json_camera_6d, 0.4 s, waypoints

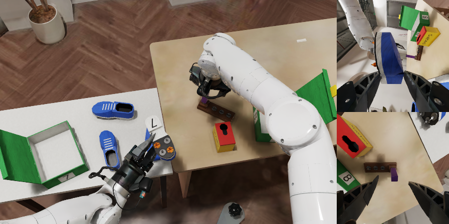R 137 -75 1098, 2 31 95, -88 -45 17, 73. L -40 83 946, 59 -74 32, 19 51 84, 50. Camera 1051, 0 -48 -88
{"right": {"position": [0.137, -0.075, 1.098], "rotation": [-0.477, 0.839, -0.262, -0.879, -0.447, 0.168], "gripper": 0.073}, "left": {"position": [-0.040, 0.083, 0.946], "rotation": [0.788, 0.435, -0.435, 0.186, 0.506, 0.842], "gripper": 0.050}}

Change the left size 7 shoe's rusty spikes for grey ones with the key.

{"right": {"position": [0.139, -0.068, 1.116], "rotation": [-0.468, 0.844, -0.260, -0.883, -0.437, 0.171], "gripper": 0.050}, "left": {"position": [-0.041, 0.084, 0.946], "rotation": [0.788, 0.436, -0.435, 0.186, 0.505, 0.843], "gripper": 0.009}}
